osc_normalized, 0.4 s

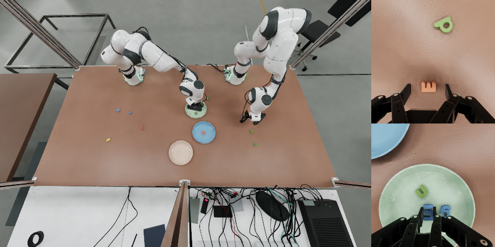R 341 107 30, 0 0 -100, -22 -97 0, 23. L 447 539 14, 0 0 -100, 69 -72 0, 73. Camera 854 30 1051, -33 -1 -94, 0 100 -1

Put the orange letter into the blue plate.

[0.054, -0.140, 0.213, -0.001, -0.001, -0.066, -0.67, 0.000, 0.000, -0.006, -0.001, 0.000, 0.029, 1.00]
